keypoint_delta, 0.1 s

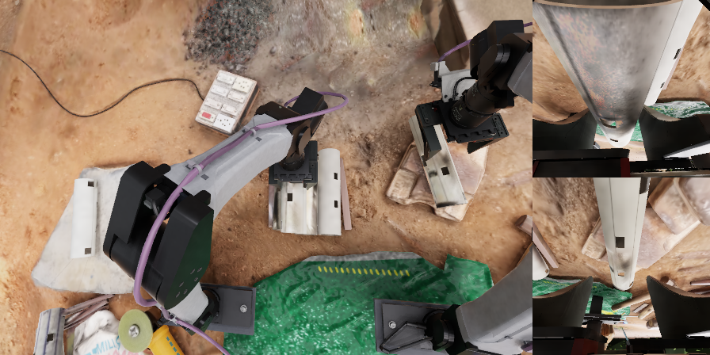R 294 586 194, 0 100 -2, 99 0 13, 86. L -45 609 137, 0 100 -1, 100 0 -4, 59. Camera 742, -18 95 24, 98 19 0

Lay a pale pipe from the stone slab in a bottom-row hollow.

R501528498494498491503501493 L497516494481499500518500499
